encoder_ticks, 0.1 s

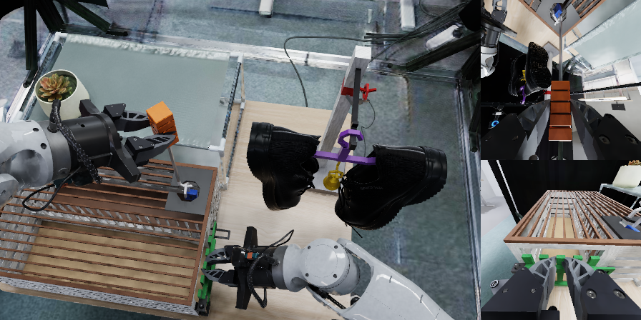R joints -72 -55 28 -106 17 16 31, 248 118 132, 0 86 -50, 100 0 0, 14. L joints -5 13 6 -131 102 -30 20, 389 199 409, 61 -60 -52, 70 71 0, 29. Camera 86 33 928, 45 7 -89, 15 -99 0
1227,1427,2369,845,2236,2234,2406,14,1991,2200,2117,555,3211,1711,2271,29

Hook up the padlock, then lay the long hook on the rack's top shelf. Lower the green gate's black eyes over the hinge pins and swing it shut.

1227,1427,2369,845,2236,2234,2406,0,1960,2199,2073,557,3176,1656,2286,0
